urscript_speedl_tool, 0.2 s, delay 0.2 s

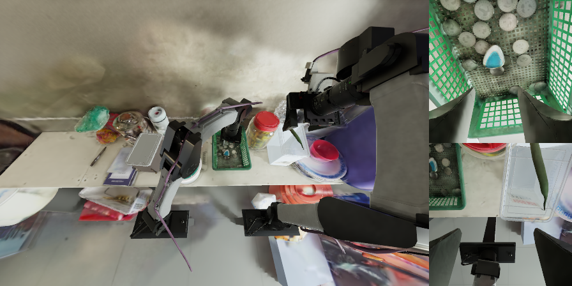R 286 312 269, 0 89 45, 100 0 1, 87. L 80 538 336, 4 99 16, 98 -1 -19, 51. Camera 626, 1 84 55, 100 -1 0

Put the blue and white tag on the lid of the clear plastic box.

speedl(in_tool([0.000, 0.000, 0.000, 0.00, 0.00, 0.00]), a=5) # right
rq_move(0) # right
speedl(in_tool([-0.005, 0.003, 0.068, 0.02, -0.02, -0.03]), a=5) # left
rq_move(109) # left
